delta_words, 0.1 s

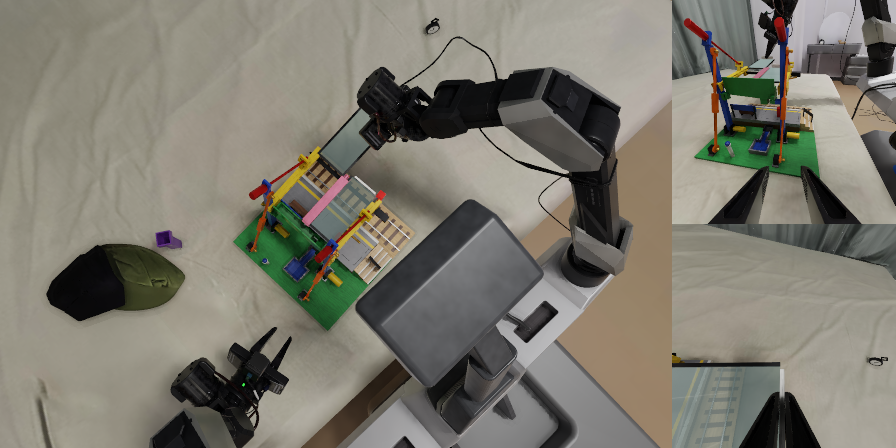R 76 853 397, -28 85 45, 68 -16 72, 4. L -107 927 -25, 46 53 71, 84 0 -54, 29. Camera 1060, 0 98 21, 100 0 0

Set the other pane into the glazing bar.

R left 2 down 5 near 4 tipnear 1 ccw 1 close 4 L right 0 tipaway 0 close 1
